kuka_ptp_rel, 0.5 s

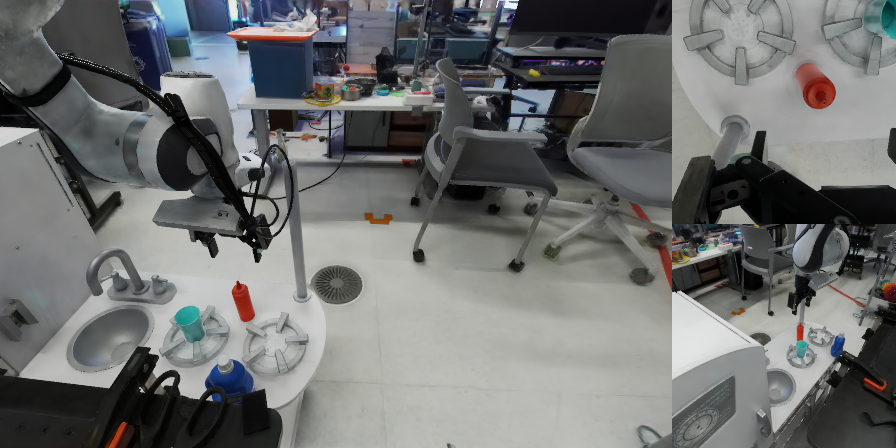R joints -8 57 0 -96 -1 154 -6, 645 -89 174, 1 -1 -100, 2 100 -1, 88. Camera 194 -351 622, 79 11 -60, 14 -99 1

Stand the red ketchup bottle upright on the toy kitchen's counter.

PTP_REL {A1 -0.14, A2 0.16, A3 0.10, A4 0.09, A5 0.02, A6 0.10, A7 -0.07}
GRIP(87.4)
